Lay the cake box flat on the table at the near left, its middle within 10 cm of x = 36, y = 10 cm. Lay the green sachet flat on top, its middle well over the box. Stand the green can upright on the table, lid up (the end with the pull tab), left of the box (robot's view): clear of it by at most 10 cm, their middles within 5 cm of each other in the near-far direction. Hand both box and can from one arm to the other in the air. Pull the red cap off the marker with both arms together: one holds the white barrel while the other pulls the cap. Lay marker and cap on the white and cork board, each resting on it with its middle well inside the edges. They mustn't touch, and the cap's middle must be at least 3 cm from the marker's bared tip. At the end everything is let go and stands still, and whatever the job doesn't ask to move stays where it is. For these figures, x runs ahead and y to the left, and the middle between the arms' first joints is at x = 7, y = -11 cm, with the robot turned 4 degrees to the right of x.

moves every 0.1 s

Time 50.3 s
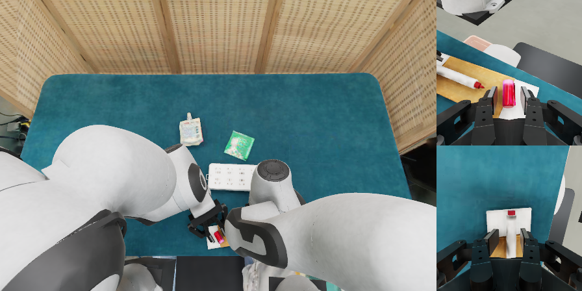C568 R530710264503595470512470406032e549550228 L497710257536570438413500450032e451557254

R500498496503500499500
R500498496503500499500
R500498496
R500498496
R500498496
R500488496 L499484499
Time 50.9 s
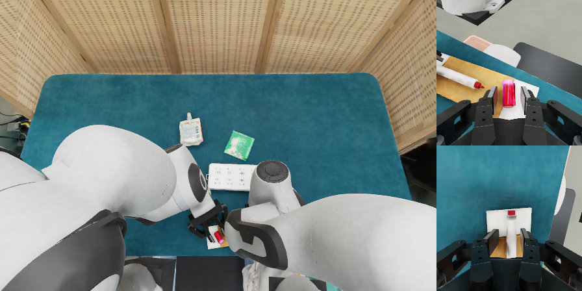C568 R530710264504596471512470405032e549550227 L497710257536570438413500450032e451557254

R500477496 L499467499
R500459496 L499441503500498503500
R500443497 L500417507500495505500
R501433507503497505500 L500415526501485514500
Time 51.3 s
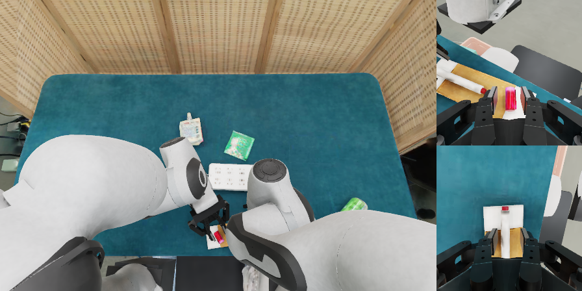C568 R530702263506596471513470405032e555548218 L498699260533571437414495449032e447553246

R503429516505495508500 L498423541502476523500
R506440533509488514500 L496446552502468528500
R507453546511482518500 L497467558500464530500
R509472556513477520500 L499483561499462529500
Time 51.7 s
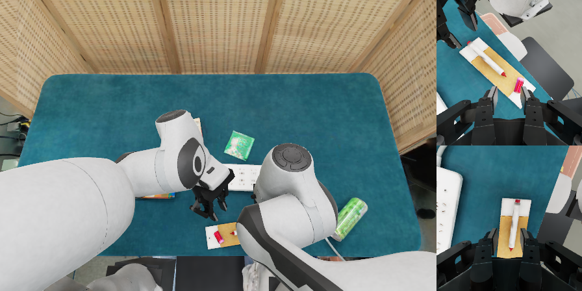C568 R529686273495598481527483405032e567549200 L498684275529582450439476424032e439549232

R511485561514475519500 L500493564499461529500
R510495564516475518500 L502497565500460528500
R507500565516474518500 L504499566500459527500
R503503566516474517500 L506500567501458525500
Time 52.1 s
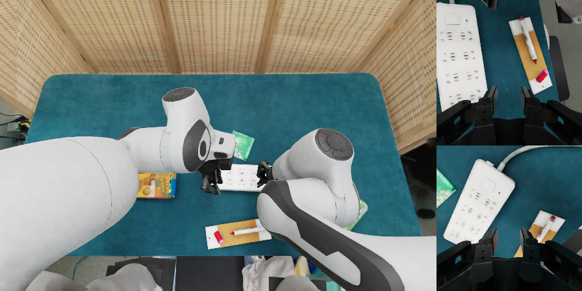C568 R532682290478597497552509415032e571550203 L498683294522591464485466407032e441550236

R502505569517474515500 L506500567502457523500
R503507571519475512500 L506499568503456521500
R505507572521476511500 L505499568504455520500
R505509573523476509500 L504498569505454518500
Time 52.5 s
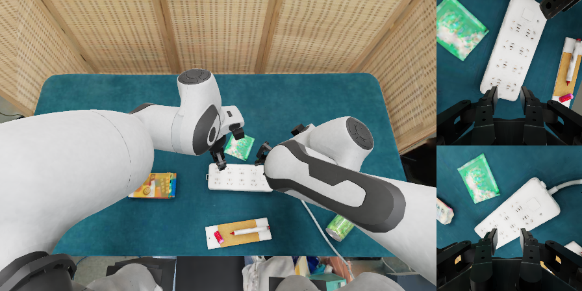C568 R532682308460591509566536434032e571549216 L499684313514596477535474410032e444552245

R506510569522478507500 L503497569506453517500
R506507559519482504500e442502549 L502497550505467511500
R504516555517484502500e410508551 L503498550506467510500
R502514543512488500500 L503498533504477506500
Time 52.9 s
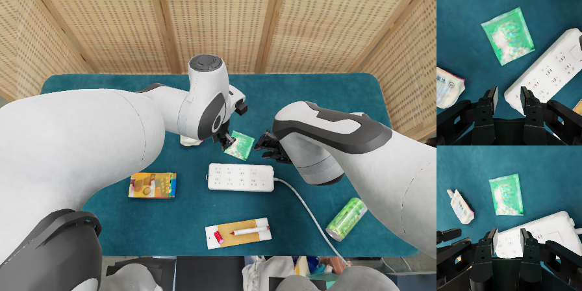C568 R532684321449584519571553453032e560550229 L500685329508599488568485428032e447555252

R502525544513488500500 L503498542506471508500
R499534538510491499500 L506513544507469508500
R497543531508493498500 L508527549508466508500
R499550524504495497500 L511544535506475506500
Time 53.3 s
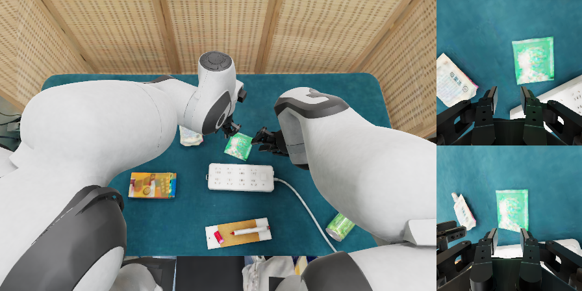C568 R531692328447582523573558463032e539555240 L502690340504600497587495451032e451560258

R497552519503496497500 L512555522503485504500
R497544517502497498500 L511552511501492502500
R498536517503498499500 L509542508500495501500
R499522517503498501500 L505521508501497501500
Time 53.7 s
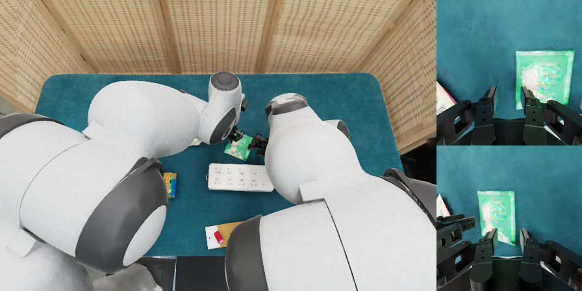C568 R530705329450584521576554464032e526563249 L505708341502600498591497458032e458568268

R499511517504498502500 L503503510501497501500
R499503516504499502500 L501491510501497501500
R499499516504499502500 L500486510502497501500
R498499514504499503500 L499487508
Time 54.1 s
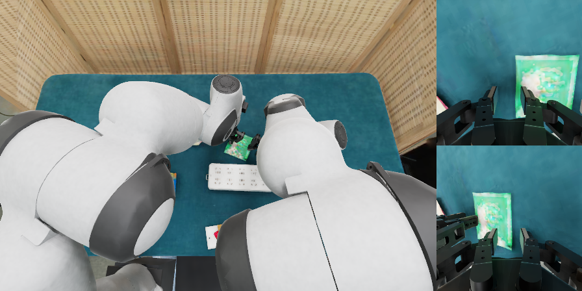C568 R530707330450584520576554464032e524565251 L506711342502600498591498459032e459570270

R498499514504499503500 L499488506
R499499513504499503500 L499488506
R499499513504499502500 L499488506
R498499513504499502500 L499488506
R498499513504499502500 L498489506
R498499513504499502500 L498489506
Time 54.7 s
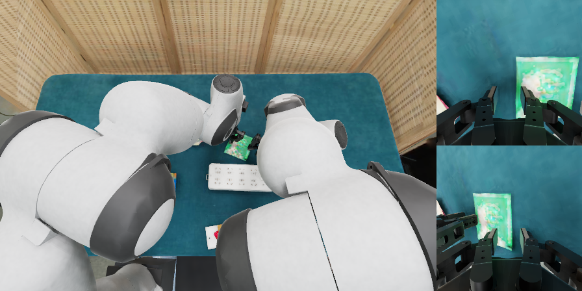C568 R530707330450584520576554464032e524565251 L506710343502600499591498459032e459570269

R498499513504499502500 L499489504
R498499513504499502500 L499490503
R499500511503499502500 L499491502
R500502508 L498491502
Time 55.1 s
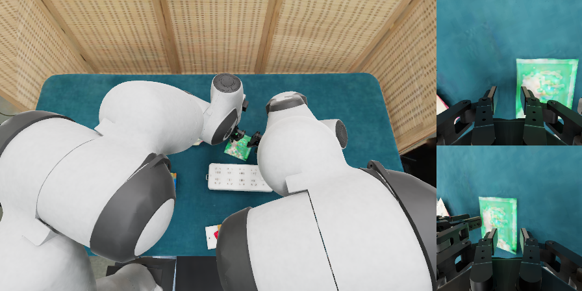C568 R530706332448583523575556466032e524566251 L506710343502600499591498459032e459570269

R501503504 L498491502
R500503502 L498491502
R500503501 L498491502
R499502501 L498491502
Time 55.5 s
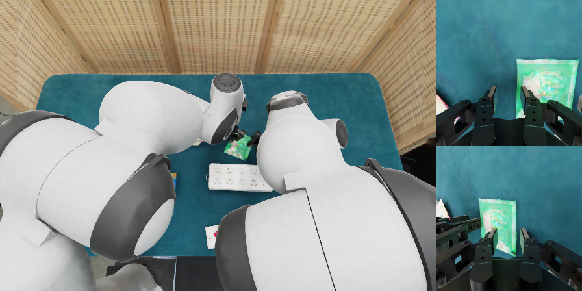C568 R530707333448582523575557466032e524566252 L506710344502600500592498460032e459570269

R500502501 L498491501
R500502501 L498492499
R500502501 L498494498
R500502501 L498496498
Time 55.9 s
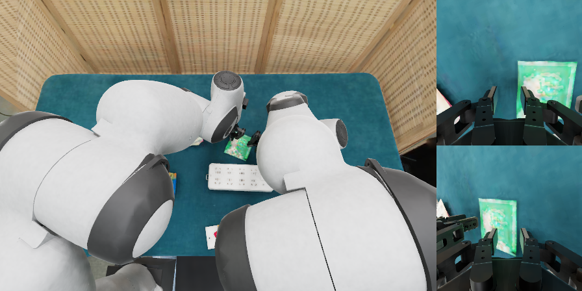C568 R530707333448582523575557466032e524566252 L506708344501600500592499460032e459569269

R500502501 L498498497
R500502501 L499498498
L499498498
L499498498
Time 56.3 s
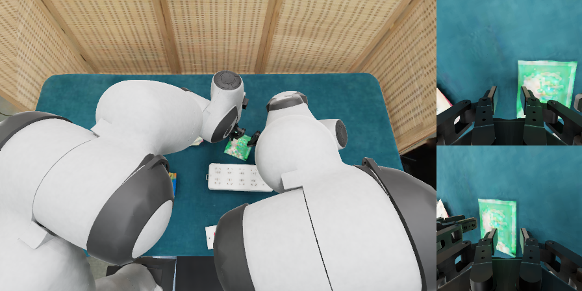C568 R530707333448582523575557467032e523567253 L506708344501600500592499461032e459569269

L499498498
L499498498
L499498498
L499499498
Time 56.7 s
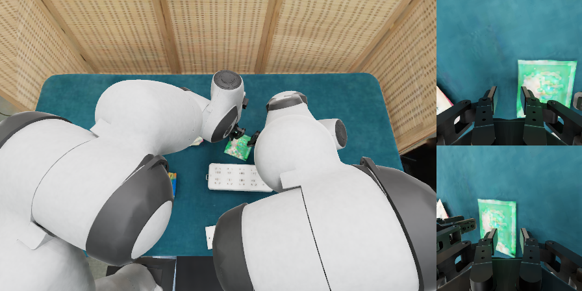C568 R530707333448582523575557467032e523567253 L505708344501600500592499461032e459569269

hold
hold
hold
hold
R499501499500500500468 L499503497499501500468
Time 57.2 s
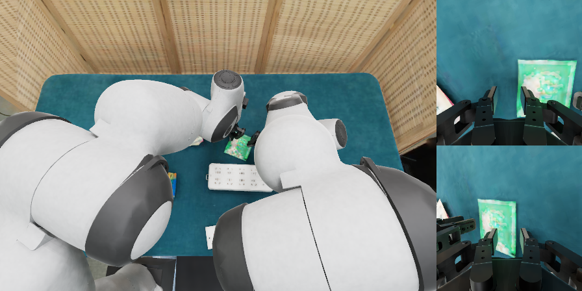C568 R530707333448582523575557467031e523567253 L505708344501600500592499461032e459569269

R498505499500500500468 L499506496499501500468
R497508498500500501470 L499509496500501499469
R498510498500500500486 L499512496500501499482
R500510498 L501512498
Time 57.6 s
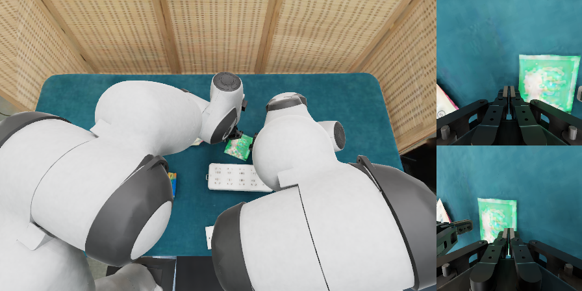C568 R529709333447582523575557467001e523568253 L504709342500600498592499461001e459569269

R501509498 L502511501
R500509500 L503511503
R499509501 L504513504
R498510502 L505515504
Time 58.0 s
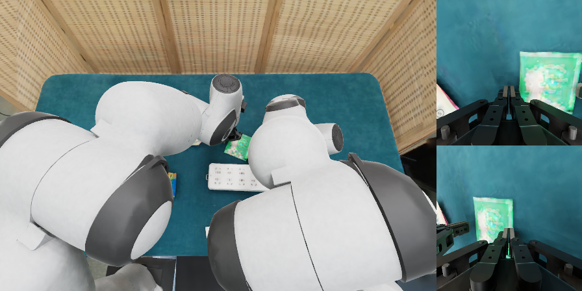C568 R529711332448582523575557466001e522569254 L504710341500600498592499461001e459569269

R498510502 L505518504
R498510502 L505518505
R499511501 L505518505
R499511500 L505516505
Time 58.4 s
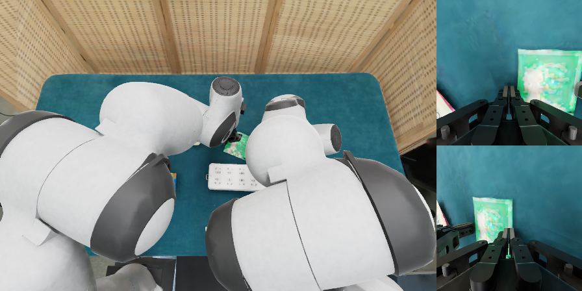C568 R528711333447581524574559467001e521570255 L504712341500600498592499461001e459570270

R500512499 L505515506
R501512498 L505516506e505511510
R501512498 L505518506
R501512498 L508519505
R501512498 L511519504
R501512497 L514519503
R501512497 L516519501501501497499
R501512497 L519519500501501497499
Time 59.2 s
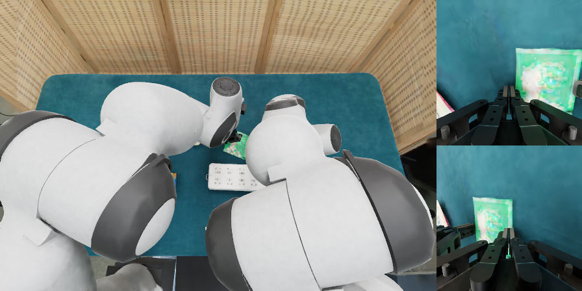C568 R528712334446581525574559467001e521570256 L504712341500600498592499460001e459570270

R501512497 L521519499500501497499
R501512497 L520519499500501497499
R501512497 L520519499500501497499
R501512497 L520519499500501497499
R501512497 L520520499500501497499
R500500500500500500499 L500500500500500500499
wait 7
R500504500 L502501501
R500507500 L503502503
R500511500 L504504505501501499499
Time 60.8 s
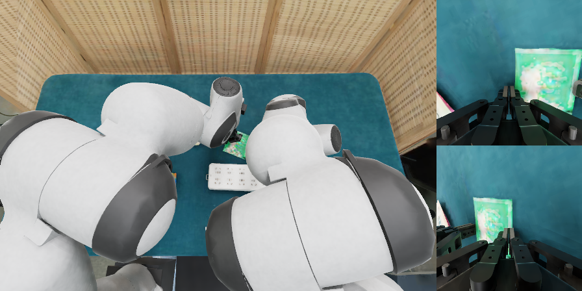C568 R528712334446580525573560467001e521570256 L504712341500600499592499460001e460570269

R500514499 L506505506
R500514499 L510505505501501498499
R501514498 L514505503
R501514498 L518505501500501497499
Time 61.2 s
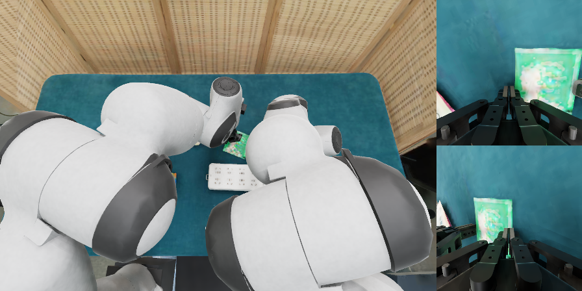C568 R527712334445579526572561468001e521571256 L504712341500600499592499460001e460570269

R501514498 L523505500500501497499
R501514498 L525503499500501497499
R501514498 L527502498500501496499
R500514498 L526500497500501497499
R499514497 L526498497500501497499
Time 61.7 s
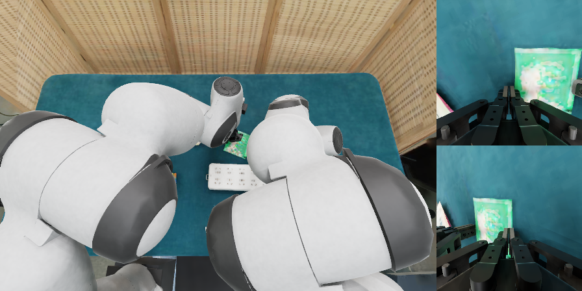C568 R528712334445579526572561467001e521571256 L505712341500600499592499460001e460570269

R498514497 L525496497500501497499
R497514497498499498499 L525494496500500497499
R497514497498499498499 L525492496499500497499
R496514497498499498499 L525489495499500497499
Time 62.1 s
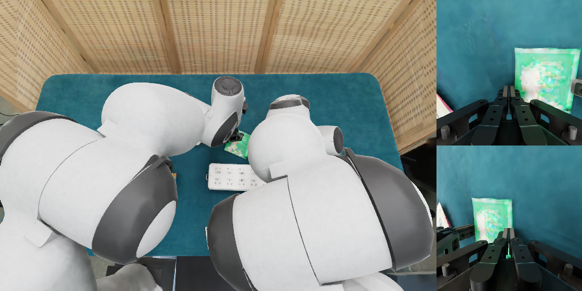C568 R529712335445579527572561467001e521571257 L505711342500600499592499460001e460570269

R496514497498499498499 L527484494499501496499
R495514497498499498499 L529480493499501495499
R495514496498499498499 L528484493499501495499
R494514496498499498499 L529484492499500495499
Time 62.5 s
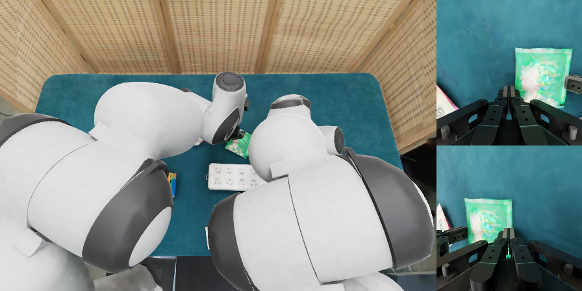C568 R529712335445579527572561467001e522571257 L506706342501600499591499460001e459568267

R494514496498498498499 L529486491498500495499
R493514496498498498499 L529488490498500495499
R493514496498498498499 L528492491498500495499
R493514496498498498499 L528493490498500495499
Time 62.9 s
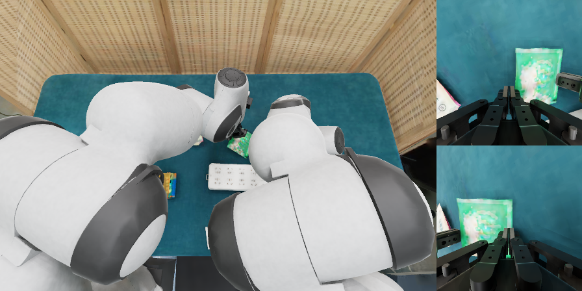C568 R529712335445579527572561467001e522571257 L508702341501600499591499459001e458566265

R493514496498498498499 L527494490498499494499
R493514496498498498499 L527494490498499494499
R493514496498498498499 L527494490498499494499
R493514496498498498499 L526495490497499494499
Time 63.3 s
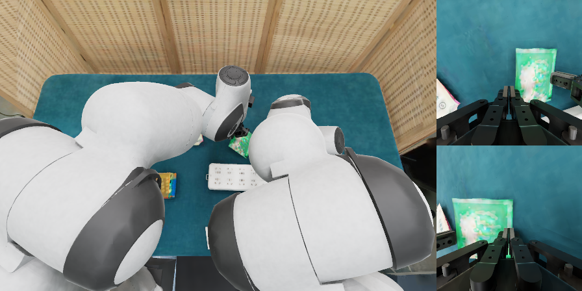C568 R529712335445579527572561467001e522571257 L509700341501600500591499459001e457565264

R493514496498498498499 L525497490497499494499
R493514496498498498499 L524499491497499494499
R493514496497499498499 L523500491497499495499
R493514496497499498499 L523500491497499495499
R493514496497499498499 L523501491497499495499
R493514496497499498499 L523501491497499495499
R493514496497499498499 L523501491497499495499
R493514496497499498499 L523501491497499495499
R493514496497499498499 L515501496496499492499
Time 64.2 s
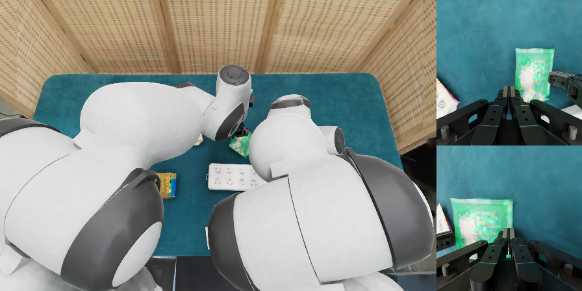C568 R529712335445579527572561467001e522571257 L509699341502600499591498459001e457565264

R493514496497499498499 L508502500495499488499
R493514496497499498499 L500502504493500484499
R493514496497499498499 L493503508492500481499
R493514496497499498499 L489502510491500478499
